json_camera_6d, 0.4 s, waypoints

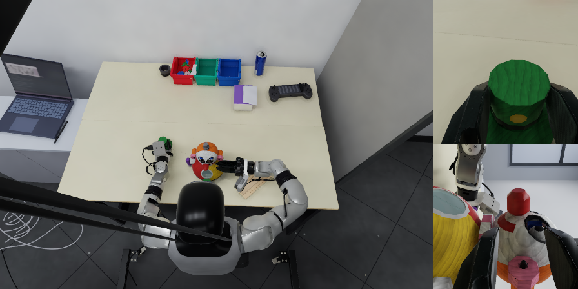R 9 82 954, -100 -5 6, -3 -46 -89, 35. L -246 -11 1167, -11 -73 67, 99 -12 4, 40. Camera 1058, -2 -47 -88
{"right": {"position": [0.009, 0.082, 0.954], "rotation": [-0.073, 0.885, -0.460, -0.027, -0.463, -0.886], "gripper": 0.035}, "left": {"position": [-0.246, -0.011, 1.167], "rotation": [-0.046, -0.671, -0.740, 0.992, -0.115, 0.042], "gripper": 0.040}}

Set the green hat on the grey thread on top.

{"right": {"position": [0.009, 0.082, 0.954], "rotation": [-0.067, 0.884, -0.463, -0.021, -0.465, -0.885], "gripper": 0.035}, "left": {"position": [-0.245, -0.023, 1.143], "rotation": [-0.052, -0.671, -0.740, 0.993, -0.115, 0.035], "gripper": 0.000}}
